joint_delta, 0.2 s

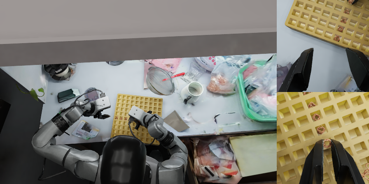R joints -33 -18 38 -28 -10 84 51, 243 4 44, 20 55 -81, 94 -35 -1, 10. L joints -42 82 -41 -23 -47 41 -43, 256 139 94, 20 -55 -81, -94 -34 1, 49. Camera -9 -23 1015, 38 3 -92, 10 -99 1

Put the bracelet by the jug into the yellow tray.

R500500500499500500500514 L500500500500500500500501
